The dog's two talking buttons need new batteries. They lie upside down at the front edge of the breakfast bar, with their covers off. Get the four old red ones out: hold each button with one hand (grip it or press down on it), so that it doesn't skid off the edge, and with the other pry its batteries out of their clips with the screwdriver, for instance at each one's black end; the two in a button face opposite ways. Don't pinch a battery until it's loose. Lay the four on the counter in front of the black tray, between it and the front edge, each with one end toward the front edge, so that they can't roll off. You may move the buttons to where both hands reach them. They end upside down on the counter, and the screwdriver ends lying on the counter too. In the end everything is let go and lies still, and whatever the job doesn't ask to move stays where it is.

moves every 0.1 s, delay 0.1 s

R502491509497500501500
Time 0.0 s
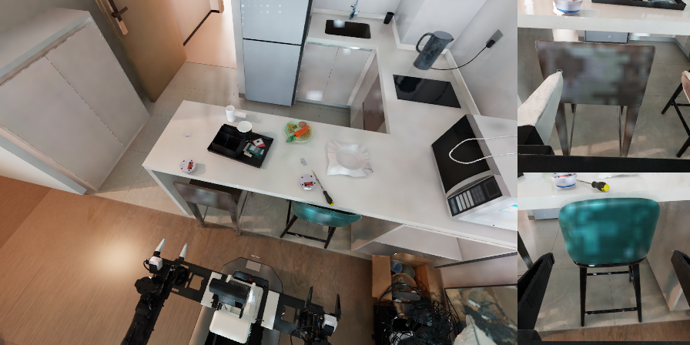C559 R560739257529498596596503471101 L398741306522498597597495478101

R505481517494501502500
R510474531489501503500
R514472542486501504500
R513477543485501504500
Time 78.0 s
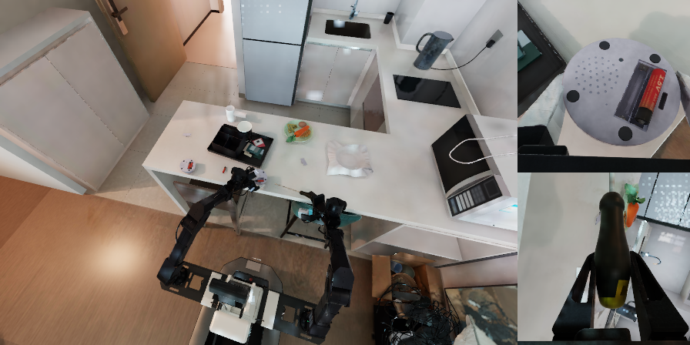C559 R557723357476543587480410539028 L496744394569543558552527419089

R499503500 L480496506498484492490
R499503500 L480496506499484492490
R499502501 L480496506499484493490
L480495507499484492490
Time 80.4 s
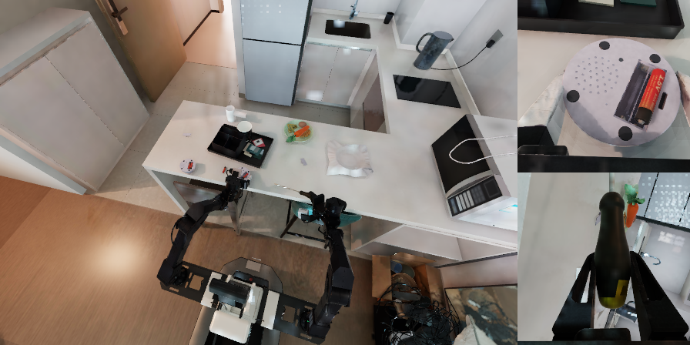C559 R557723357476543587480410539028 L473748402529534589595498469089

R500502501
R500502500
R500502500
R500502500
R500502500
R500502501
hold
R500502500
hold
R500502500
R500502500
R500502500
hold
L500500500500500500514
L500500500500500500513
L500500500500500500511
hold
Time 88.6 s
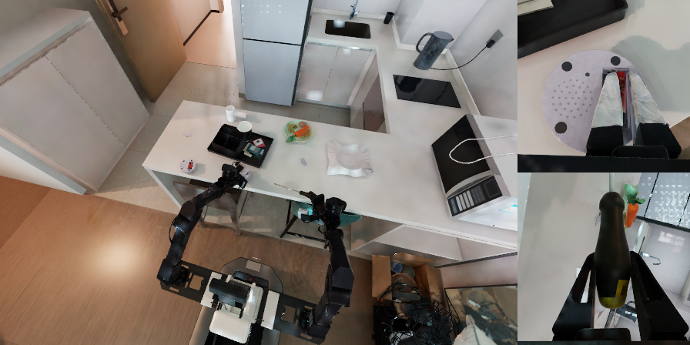C559 R557723357476543587480410539028 L479745398554554565573508432009

L490481505500494499500
L483482508500491499500
L473487512499488499500
L468491515499485498500
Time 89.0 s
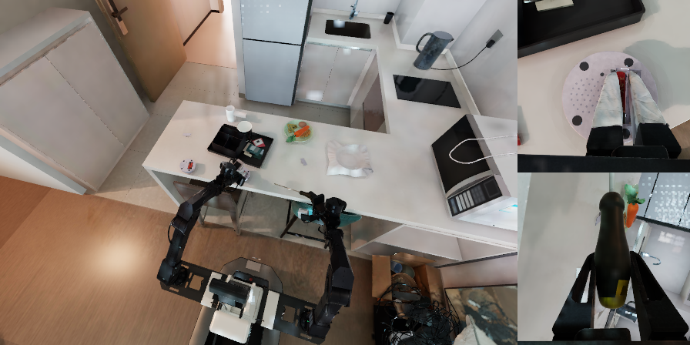C559 R557723357476543587480410539028 L474741400547556568579506440009

L479494510499490499500
L480497509499492499500
L473501512499490499500
L474501512500491499500
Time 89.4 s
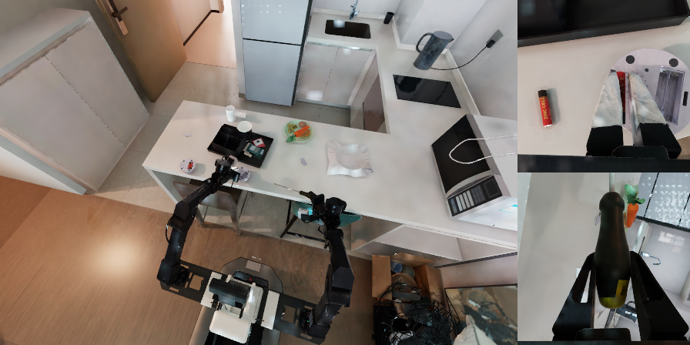C559 R557723357476543587480410539028 L464740405537557573588504452009

L472504513499491499500
L471505513499491499500
L471507513499491499500
L469510514499491500500
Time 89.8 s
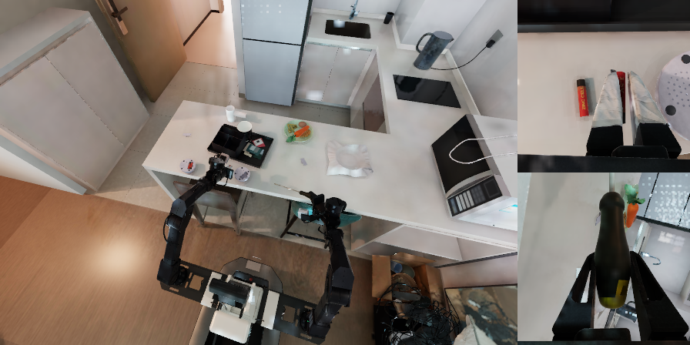C559 R557723357476543587480410539028 L453742410528558577593502464009

L470512514500493500500
L474512512500494499500
L479512509499495499500
L485511507499496500500
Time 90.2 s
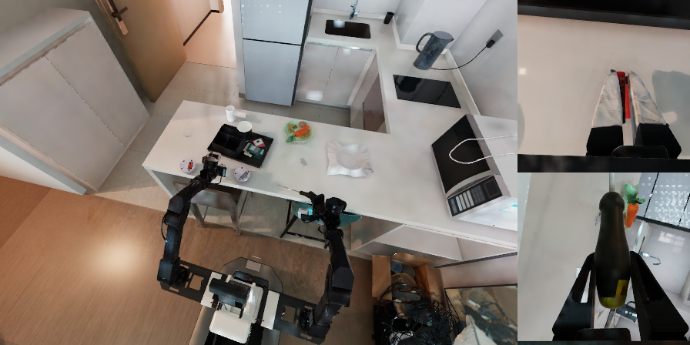C559 R557723357476543587480410539028 L442747415521558578596501473009

L488510506500497500500
L491508505
L495508503
L498507501500499500500
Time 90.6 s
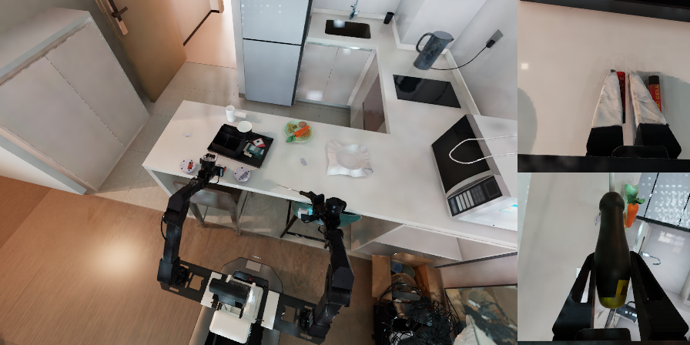C559 R557723357476543587480410539028 L437751417518559579597500477009

L500507500
L499507501
L499505501
L501501500
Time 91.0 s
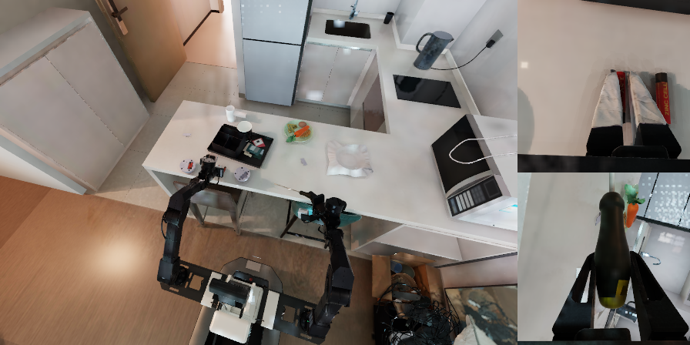C559 R557723357476543587480410539028 L437753418518559579597500477009

L504498499501501500500
L504498499
L502499499
hold
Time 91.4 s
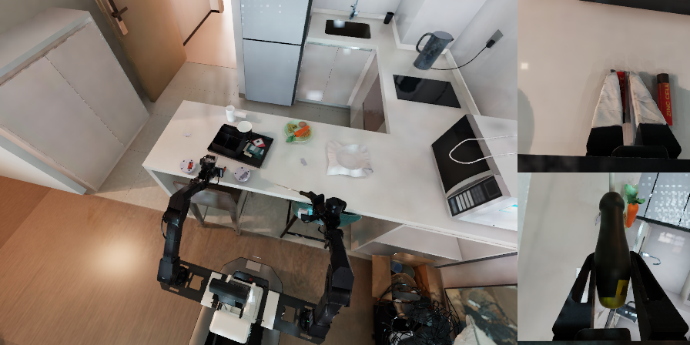C559 R557723357476543587480410539028 L437754418518559579597500478009

L502499499
L502499499
L501498499
L502498499
L502499499
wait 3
L502499499
hold
L501493500500500500540
L501487500500500500540
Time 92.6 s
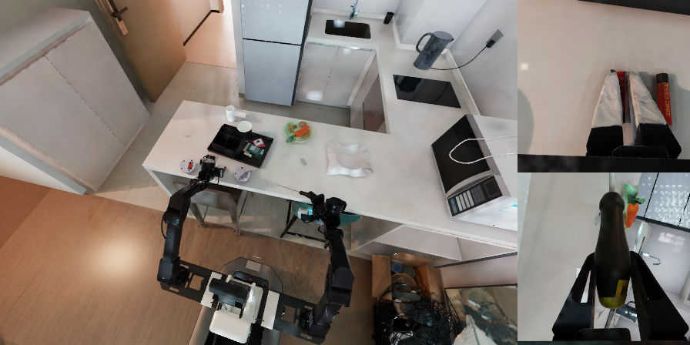C559 R557723357476543587480410539028 L437754417518559579597500477015

L500475500501500500540
L500467499501500500540
L490463497504495500540
L479464495506490500530
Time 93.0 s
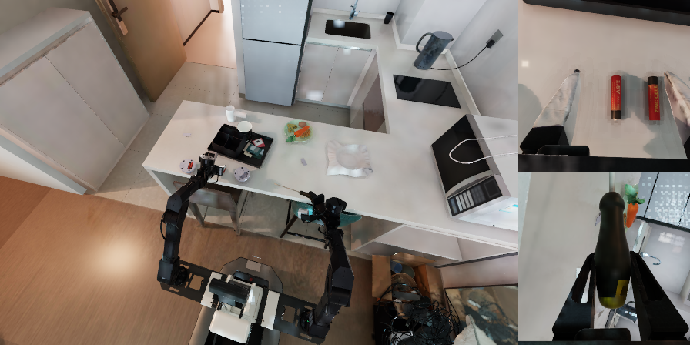C559 R557723357476543587480410539028 L436746417517559579598501479079

L473472493506487500514
L472479494507486500500
L470487495507485500500
L469492495506485501500
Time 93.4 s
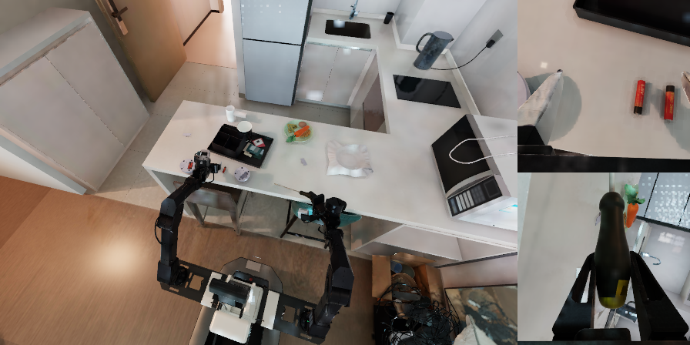C559 R557723357476543587480410539028 L427737414502553585600503496100

L468494496507484501500
L466494496508483500500
L466495495507483500500
L467495495507483500500
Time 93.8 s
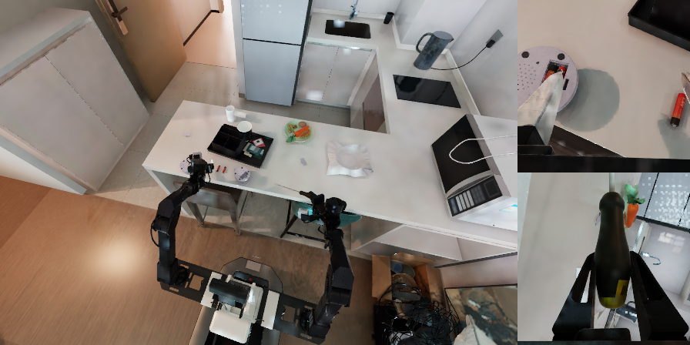C559 R557723357476543587480410539028 L414735413481544587598503520100

L468496496507485500500
L470498496506487500500
L478499497504491500500
L483499497502495500500
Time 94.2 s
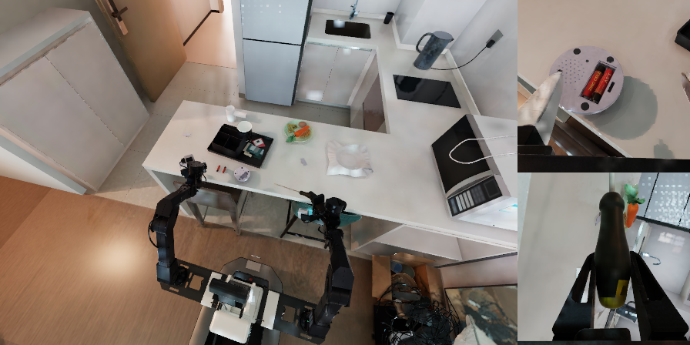C559 R557723357476543587480410539028 L403735411464537585592501539100

L484499497502497500500
L483499498502497500500
L485500498502497501500
L488499498
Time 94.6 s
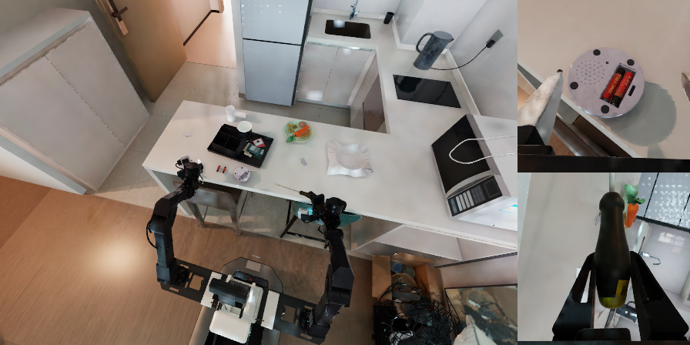C559 R557723357476543587480410539028 L398736410460536584590501543100

L490499498501498500500
L490498499
L492498500501498500500
L496499500
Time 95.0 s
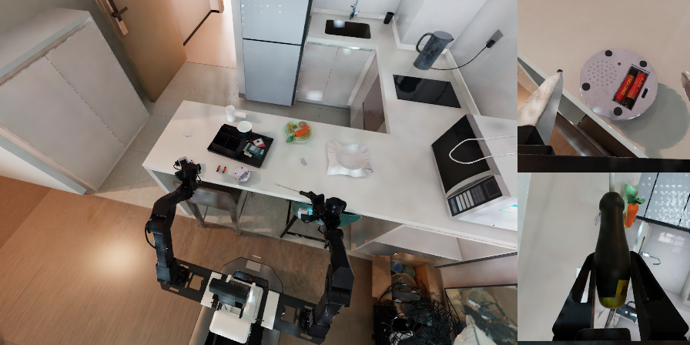C559 R557723357476543587480410539028 L395736409458535584590501544100

L500500501501500499500
hold
hold
hold
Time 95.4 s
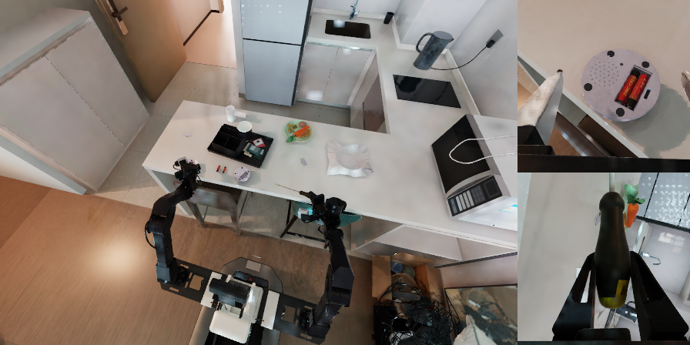C559 R557723357476543587480410539028 L394736409458535584589501545100

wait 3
L499507502
L499515504
L497523505498500501500
L496525506
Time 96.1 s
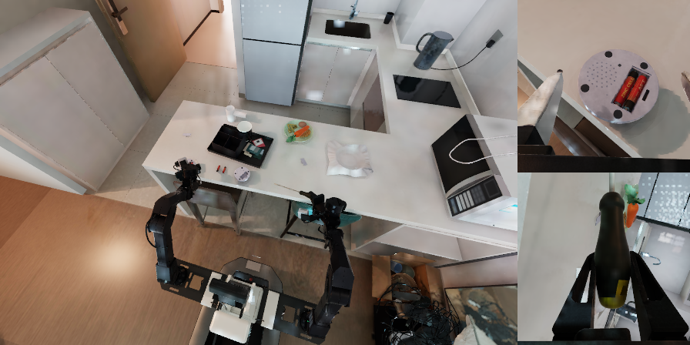C559 R557723357476543587480410539028 L394739410458534584590499545100

L497517504
L497512506
L497510508
L496510509
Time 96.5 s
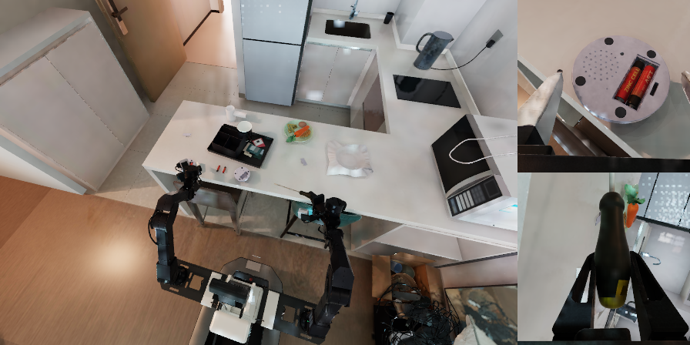C559 R557723357476543587480410539028 L393745412458535584590500545100

L497507505
L497505505
L497503506
L496504506
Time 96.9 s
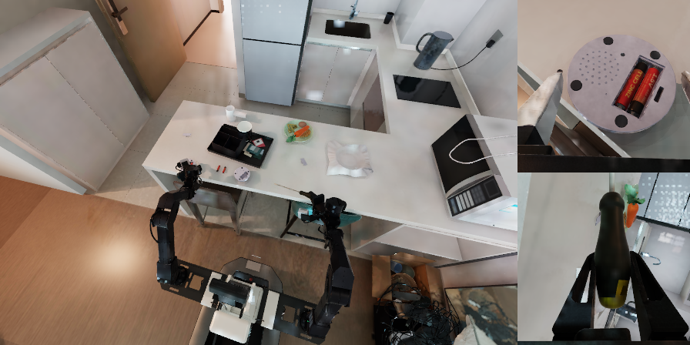C559 R557723357476543587480410539028 L393747415458535584590500545100

L496505506
L496504505
L498501502
L500499500
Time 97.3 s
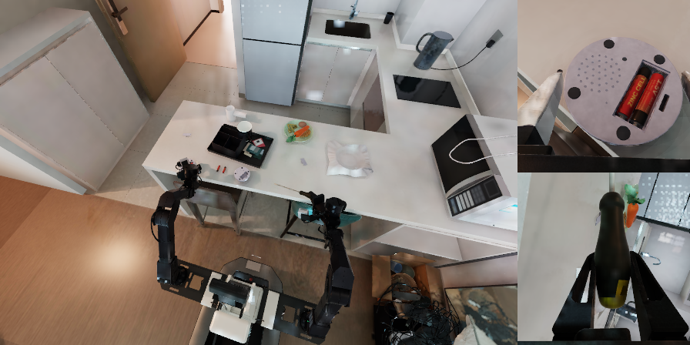C559 R557723357476543587480410539028 L392748416458535584589500545100

hold
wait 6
L500500500500500500460
L500500500500500500460
L500500500500500500460
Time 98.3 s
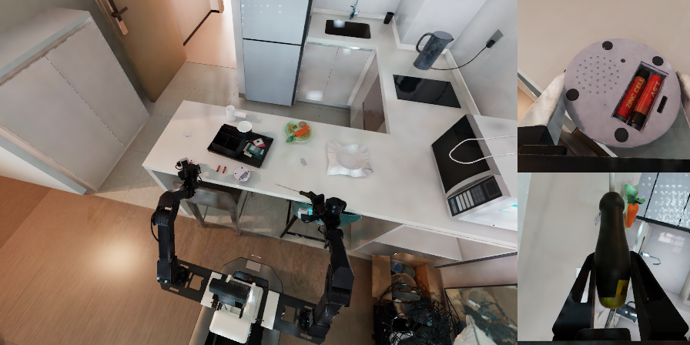C559 R557723357476543587480410539028 L391748417458535584589500545088

L500500500500500500460
L500500500500500500460
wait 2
L502492499500501500490
L504483499500502500490
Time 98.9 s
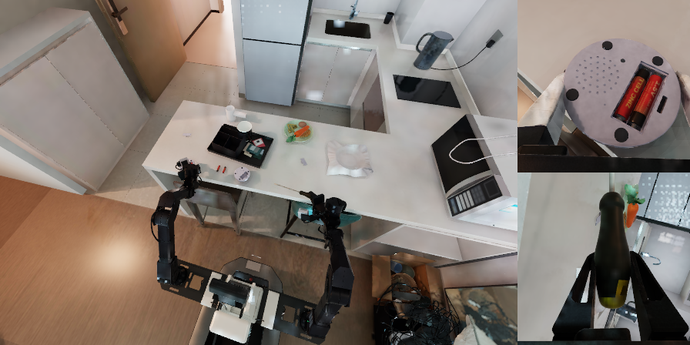C559 R557723357476543587480410539028 L391748416458535584589501545088

L508472499501505501490
L512462499502507501490
L521463496502509502490
L528466495503511503490
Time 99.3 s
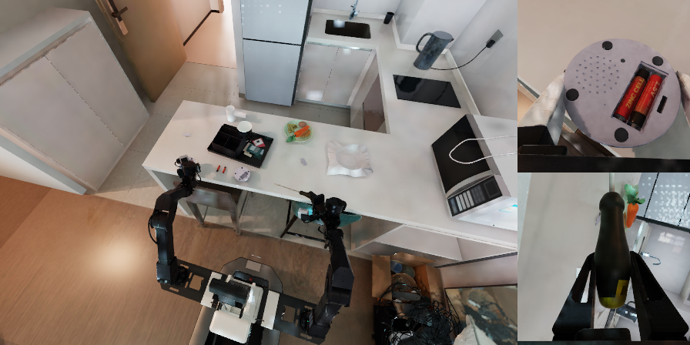C559 R557723357476543587480410539028 L394740416463536586592504538088

L536478493502513503490
L538487492501514503490
L532493492501512502490
L532494493501511502490
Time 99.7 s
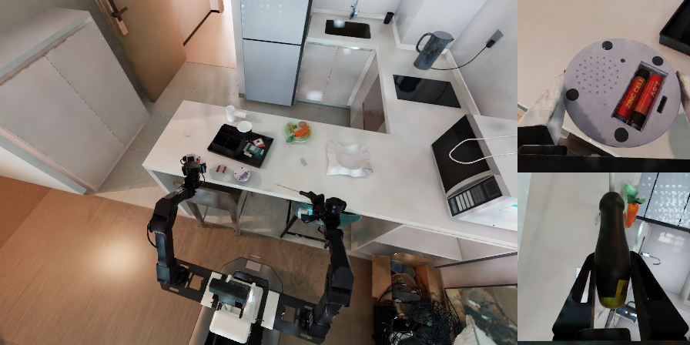C559 R557723357476543587480410539028 L407734413477534591597508521088

L535494492501512503490
L537494492501513503490
L537495492501513503490
L537495492501513503490
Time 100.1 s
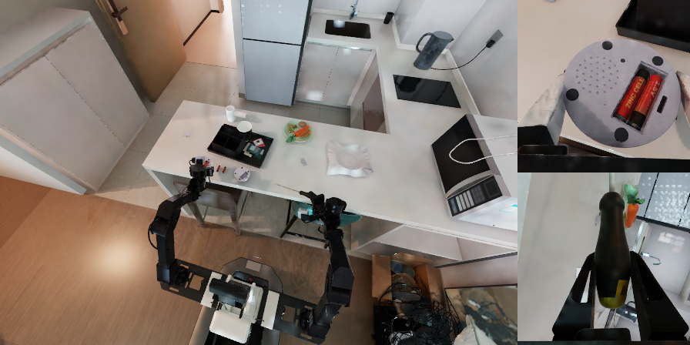C559 R557723357476543587480410539028 L420733410491534594599513505088

L537495492501513502490
L537495492501513502490
L537495491501513503490
L536494492501513503490
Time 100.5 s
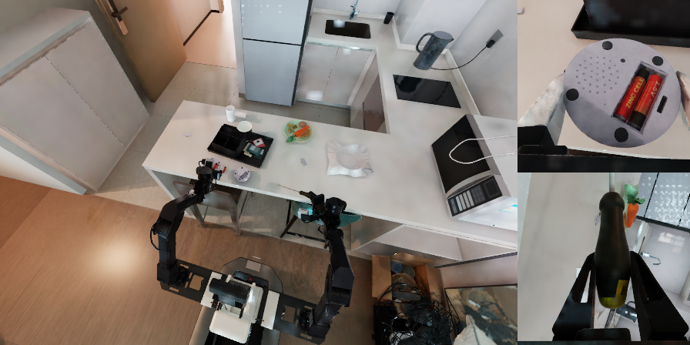C559 R557723357476543587480410539028 L434733407506535594598518487088

L537495492501513502490
L537495492501513502490
L536498492500513503490
L537498492500513503490
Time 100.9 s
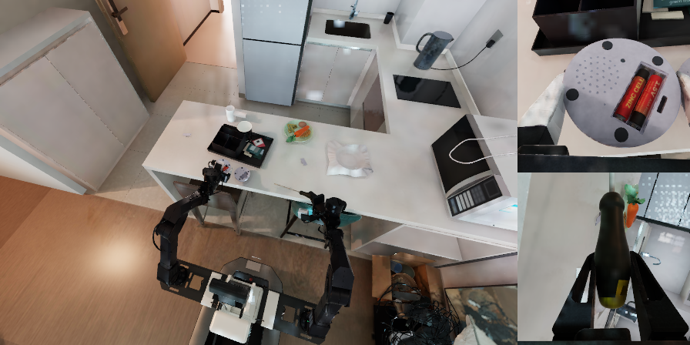C559 R557723357476543587480410539028 L448732404522535591593522469088

L538498492500513503490
L537498492500513503490
L537497492501513503490
L537497492501513503490
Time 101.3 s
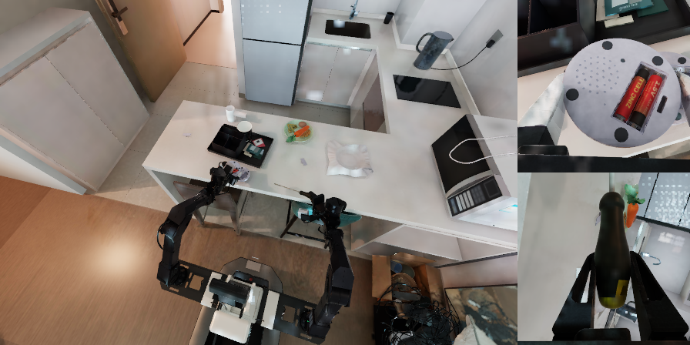C559 R557723357476543587480410539028 L462732401536537586584527453088

L536498492500513503490
R497497501500500498490 L537498492500513503490
R494493501499501496490 L538498492500513503490
R493491501499501495490 L537498492500513503490
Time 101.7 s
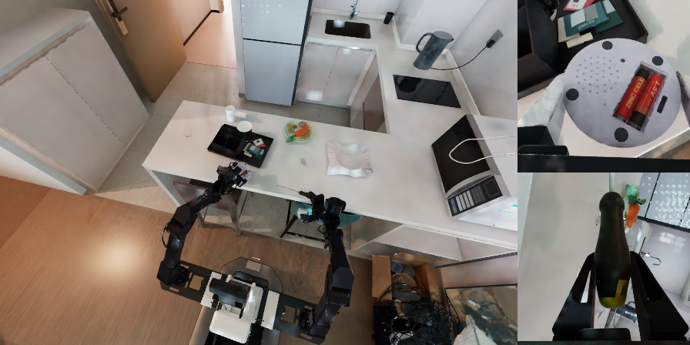C559 R557723357477544587479411540028 L476732397549540578573530439088

R490486501500500494490 L536501491500512503490
R488484500500501492490 L537504491500512503490
R487482500500500492490 L535505491500512502490
R484479500500500491490 L533510492500510502490
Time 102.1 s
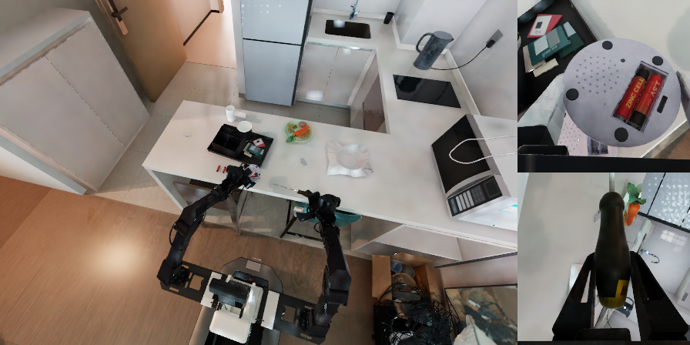C559 R553720357482548586471414542028 L490733394560543568560533427088

R483477501500501489490 L532516493500509502490
R484482502500500492490 L525514493500508502490
R482484503500500492490 L522517494500506501490
R483487503499501489490 L521517496500505500490
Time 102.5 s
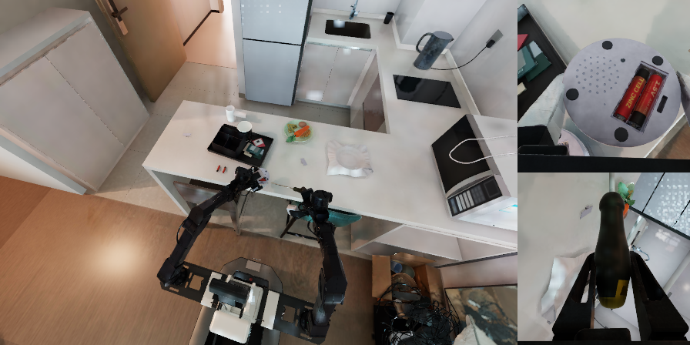C559 R547712357490550586461418543028 L501739391566545561550535420088

R483489502499500492490 L518513498501504499490
R484490502500500493490 L514512497501503500490
R487492502500501492490 L509511497
R486493502500500493490 L508509498501502499490
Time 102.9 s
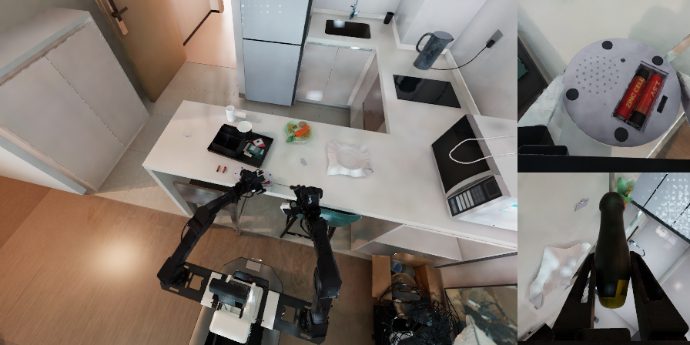C559 R541708358497552585452424544028 L506745390568546558546535418088

R488494502500500495490 L507509498
R492495502499500496490 L505507498500501500490
R497500502 L503502499
R500505503 L501499500
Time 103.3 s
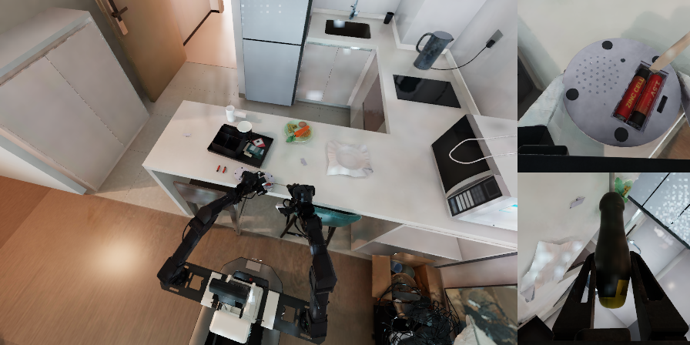C559 R537706358501552585447428545028 L508748390569545557545535418088

R501507502 L499497501500499500490
R502507502 L499497501
R503504502
R502501501
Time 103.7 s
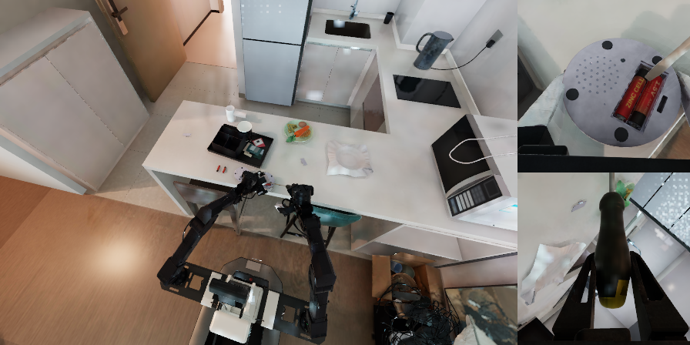C559 R537709360501553585447428545028 L508748390568546557545536418088

R502500500
R502499499
R502498499
R502496499
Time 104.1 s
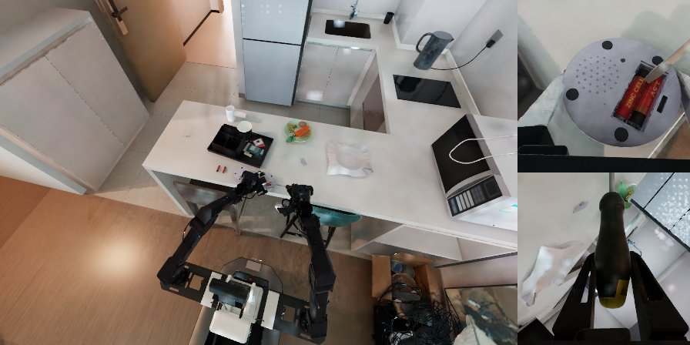C559 R537710360501553585447429545028 L508748390568546557545536418088

R502495499
R502496499
R502496499
R502496499
R502496499
R502496499
R502496499
R501496499
R500498499
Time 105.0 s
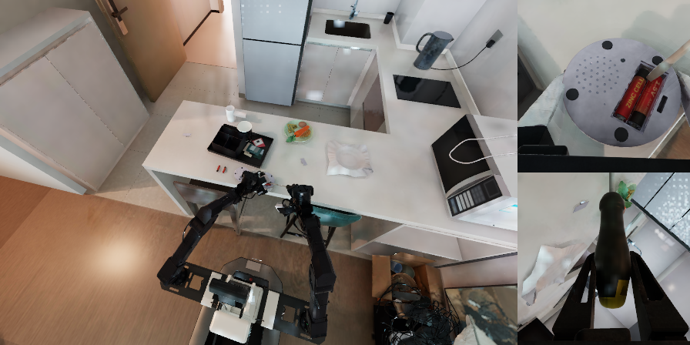C559 R537710360501553585447429545028 L508748390568546557545535418088

hold
hold
hold
hold
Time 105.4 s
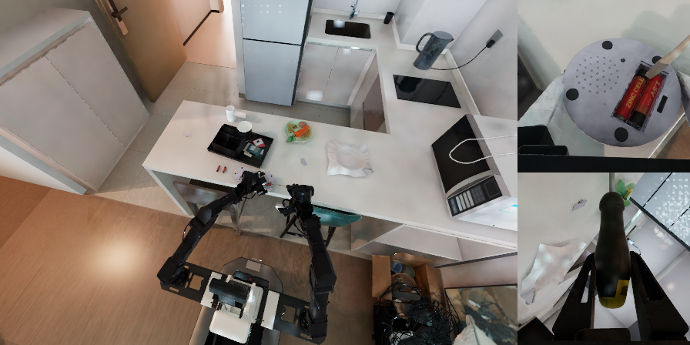C559 R538709359501553585447428545028 L508748390568546557545535418088

hold
R498499501499501498490
R496499502498501495490
R493501503499501494490
R493505503499501494490
R494508502498501495490
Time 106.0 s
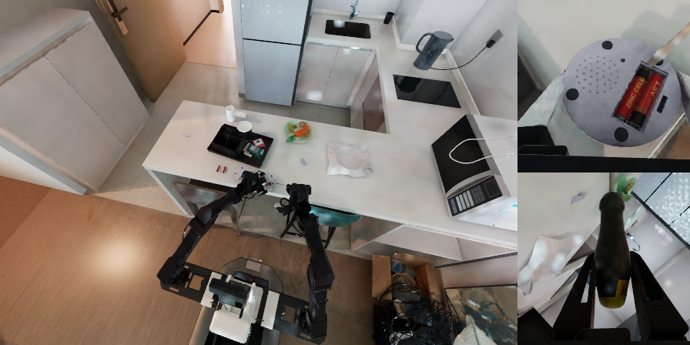C559 R537708360506553585443432546028 L508748390568546557545535418088

R494506502498501495490
R498507503499501497490
R501508504
R504509503
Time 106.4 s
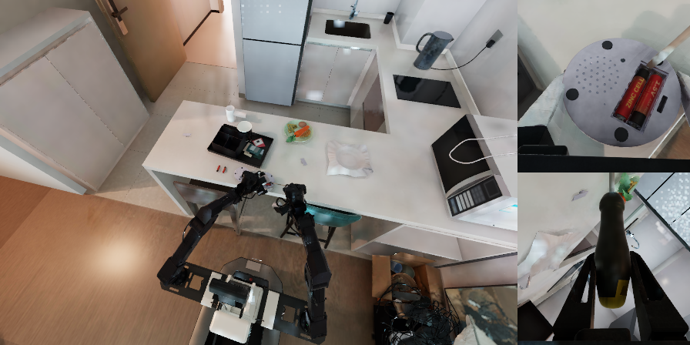C559 R535709360510553584440435547028 L508748390568546557545535418088

R505507503
R502506503
R499507503
R497506503
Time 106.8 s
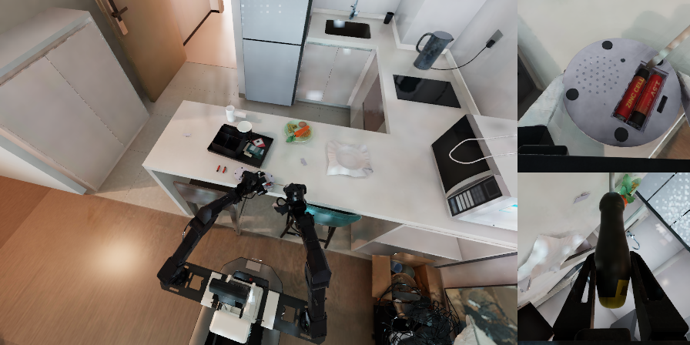C559 R536711361509553584440435547028 L508748390568546557545535418088

R497506503
R504509502499499504490
R512512502499497509490
R519515503499496513490
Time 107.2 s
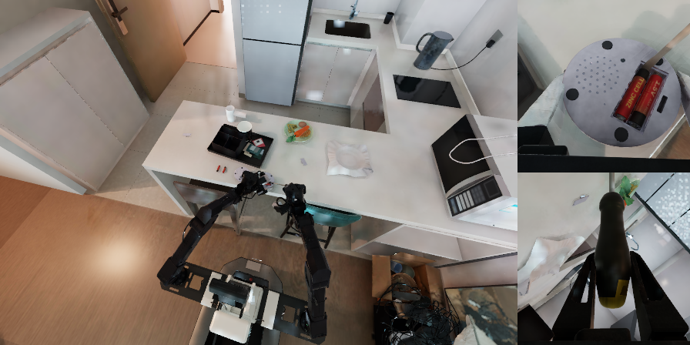C559 R536713362507553585442433546028 L507748390568546558546536418088

R522515502499497515490
R521517503499496515490
R521518504500496514490
R520521505500496515490
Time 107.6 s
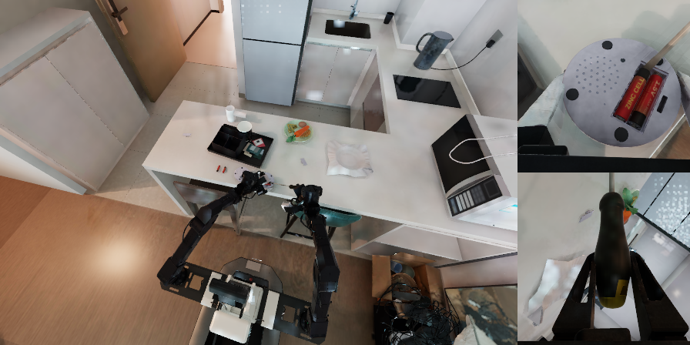C559 R544718364491552585453423543028 L507748390568546558546536418088

R519524505499496515490
R518525506498497514490
R517524506498498513490
R512520505499498510490
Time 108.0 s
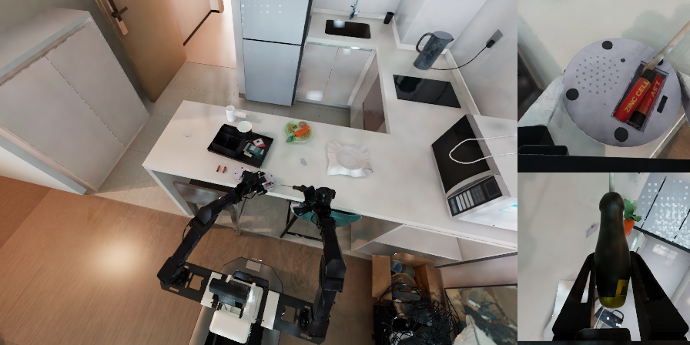C559 R550724366475548584467414539028 L508748390568546558545536418088

R508512501499499504490
R506505498
R507500497
R510497496
